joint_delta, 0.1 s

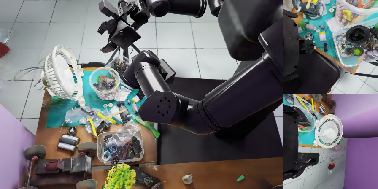R joints 16 -12 1 -123 -11 52 2, 460 -226 197, 80 12 -59, 16 -99 2, 105. L joints -38 7 -87 -77 85 67 46, 249 -46 25, 8 -3 -100, -86 -51 -5, 7. Camera 318 470 889, -3 -53 -85, -100 6 0

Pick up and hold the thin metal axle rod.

L500500500500500500500493
